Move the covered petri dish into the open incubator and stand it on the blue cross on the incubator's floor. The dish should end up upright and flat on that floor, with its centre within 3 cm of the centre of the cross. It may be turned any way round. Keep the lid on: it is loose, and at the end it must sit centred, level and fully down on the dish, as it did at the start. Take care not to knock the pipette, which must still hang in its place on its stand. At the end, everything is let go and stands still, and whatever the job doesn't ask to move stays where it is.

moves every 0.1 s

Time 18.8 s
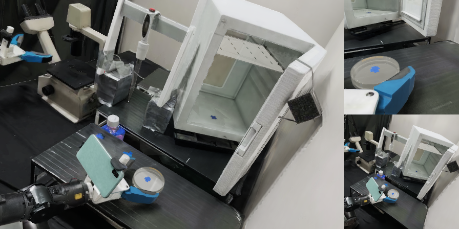C532 R528650391580514558558501419120

R503509504
R504509504
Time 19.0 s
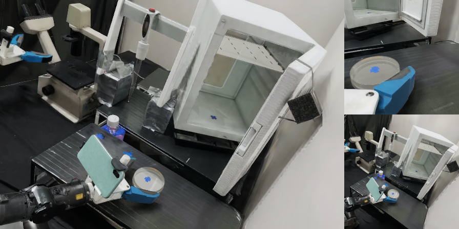C532 R528650391580514558558501419120

R505510504
R505509503
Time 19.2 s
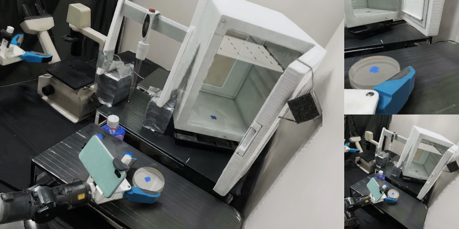C532 R529651392580514558559500419120

R503508501
R501506500
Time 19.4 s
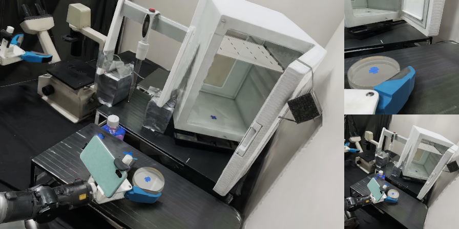C532 R530651393580514558559500419120

R500507499
R500507499
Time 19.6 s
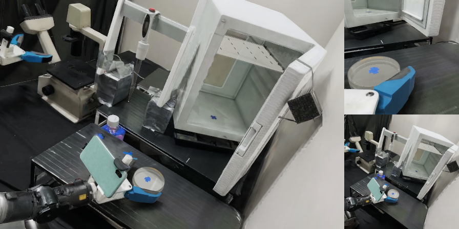C532 R530651393580514558559500419120

R500507499
R500506499
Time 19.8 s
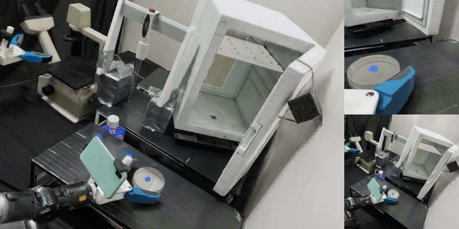C532 R530652392580515558558500419120

R500503499
hold
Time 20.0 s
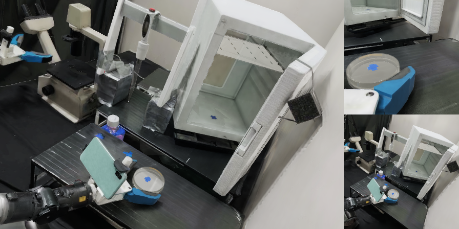C532 R530653392580515558558500419120

hold
hold
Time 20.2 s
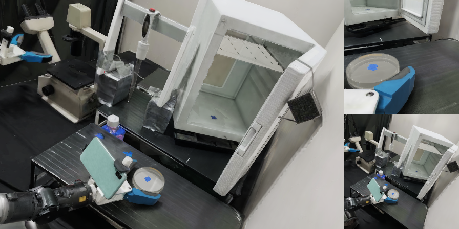C532 R530653392580515558558500419120

hold
R500500501500500500460
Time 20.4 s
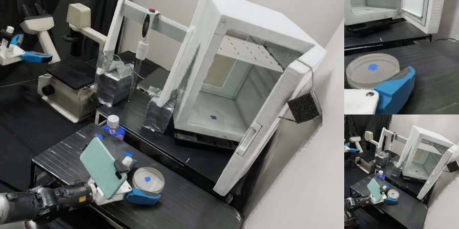C532 R530653392580515558558500419120

R500500501500500500460
R500500500500500500460
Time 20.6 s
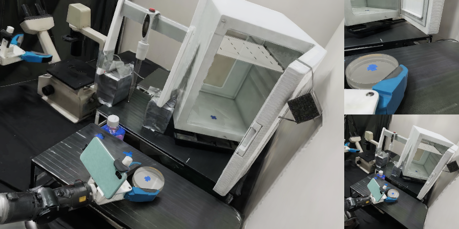C532 R530652392580514558558500419091

R500501500500500500460
R500501500500500500460
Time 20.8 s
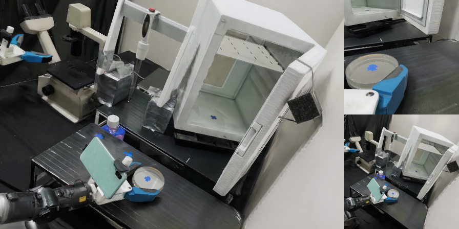C532 R530652392580514558558500419091

R500501500500500500460
R500496500
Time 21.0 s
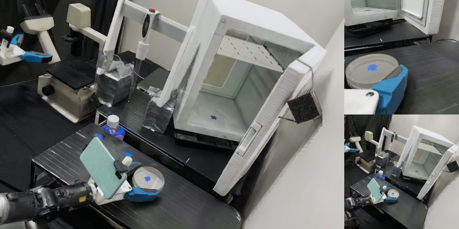C532 R530652392580514558558500419091

R500491500
R500481500
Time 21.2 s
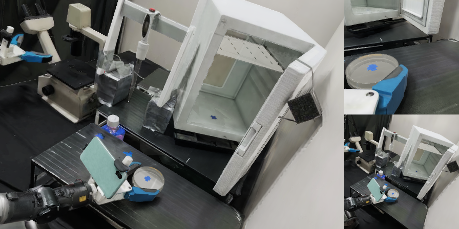C532 R530652393580515558559500419091

R500472501
R502458501
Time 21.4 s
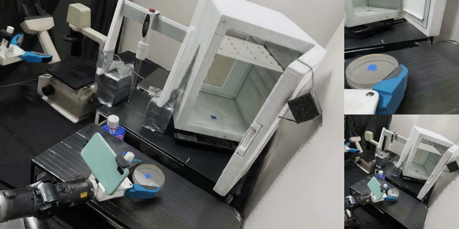C532 R529649393580516558559500419091

R503450501501501499490
R503445501
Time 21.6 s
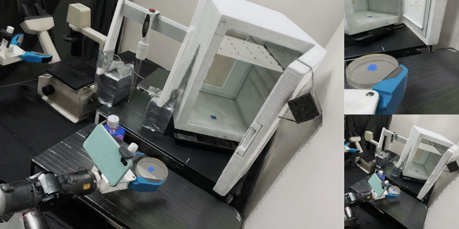C532 R530641394580516558559500419091

R503445501500501500490
R503442501
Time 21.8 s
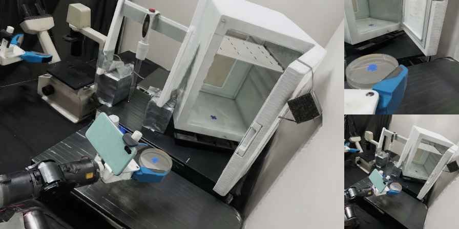C532 R530632394579516559559500419091

R504440502
R505451503499500501490
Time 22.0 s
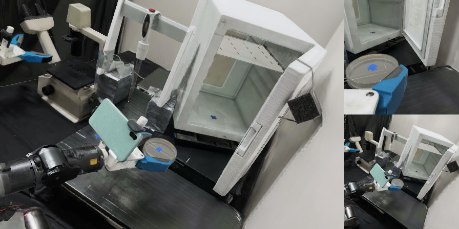C532 R531622395579516559560501420091

R507461504
R508473506499498501490
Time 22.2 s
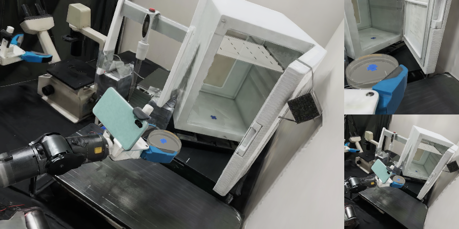C532 R532617396579517559560500420091

R509478508
R512481513500495500490
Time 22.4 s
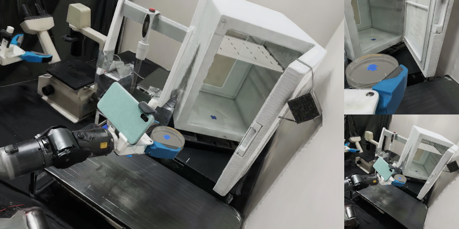C532 R534614398578518559560500420091

R514481518500493500490
R519485526500490500490
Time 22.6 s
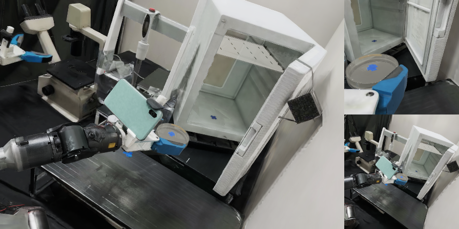C532 R537612400577519561563500422091

R521487534501487499490
R521490537502486498490
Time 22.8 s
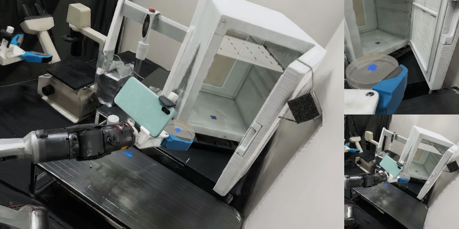C532 R541612406572519566567500426091

R520492536501487498490
R515491529501489498490
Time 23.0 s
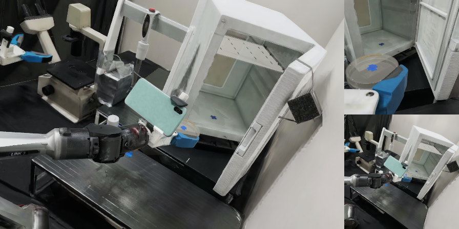C532 R546613411568520570572501430091

R512492525501491498490
R504490516502493498490
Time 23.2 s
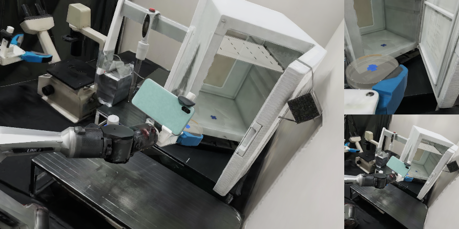C532 R548614414565520573574501433091

R500490509502495498490
R496490505502497499490
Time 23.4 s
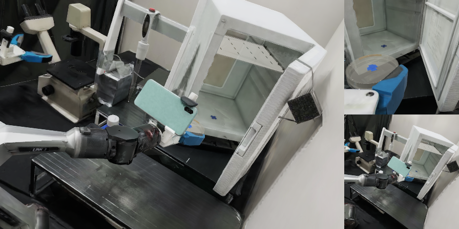C532 R549614415565520573575501434091

R495490504
R495490504
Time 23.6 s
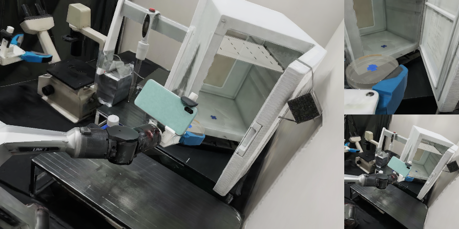C532 R549613415565520574575501434091

R495490504
R495492503
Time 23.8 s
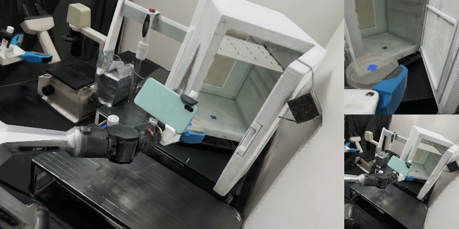C532 R549612416564519574576500435091

R497495502
R499498500
